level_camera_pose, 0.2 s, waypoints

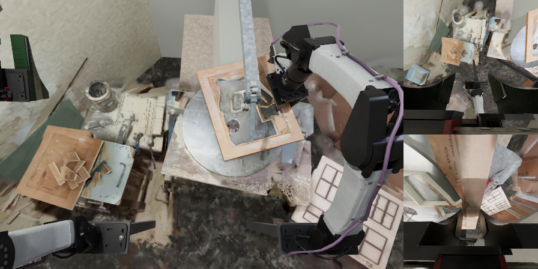R 271 701 332, -2 100 7, 96 0 29, 41. L -334 402 217, 1 87 49, 100 1 -2, 87. Camera 1135, 1 95 31, 100 -1 0
R568675333498600507596500529041 L416601304501587549600501498087

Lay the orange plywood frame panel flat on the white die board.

R569674328499600507598500519000
